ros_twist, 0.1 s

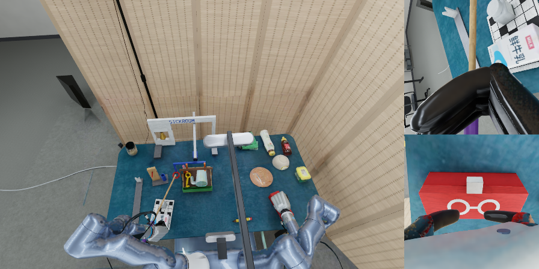R 290 -383 99, 12 -30 -95, 95 32 2, 30, tips -6 95 117, -23 118 144, -25 79 89, -39 79 74, -58 82 68. L 209 350 162, 54 56 -63, -29 -58 -76, 17, tips 2 98 117, 24 113 142, 24 77 86, 39 75 74, 56 75 66. Camera -57 62 1249, 62 -1 -79, -5 -100 -3

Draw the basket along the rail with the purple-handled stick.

right_twist: {linear: {x: 0.000, y: 0.000, z: 0.000}, angular: {x: 0.00, y: 0.00, z: 0.00}}
right_gripper: {position: 0.036}
right_thumb: {thumb_x: 0.000, thumb_y: 0.000, thumb_z: 0.000}
right_index: {index_x: 0.000, index_y: 0.000, index_z: 0.000}
right_middle: {middle_x: 0.000, middle_y: 0.000, middle_z: 0.000}
right_ring: {ring_x: 0.000, ring_y: 0.000, ring_z: 0.000}
right_little: {little_x: 0.000, little_y: 0.000, little_z: 0.000}
left_twist: {linear: {x: 0.000, y: 0.000, z: 0.000}, angular: {x: 0.00, y: 0.00, z: 0.00}}
left_gripper: {position: 0.000}
left_thumb: {thumb_x: 0.000, thumb_y: 0.000, thumb_z: 0.000}
left_index: {index_x: 0.000, index_y: 0.000, index_z: 0.000}
left_middle: {middle_x: 0.000, middle_y: 0.000, middle_z: 0.000}
left_ring: {ring_x: 0.000, ring_y: 0.000, ring_z: 0.000}
left_little: {little_x: 0.000, little_y: 0.000, little_z: 0.000}
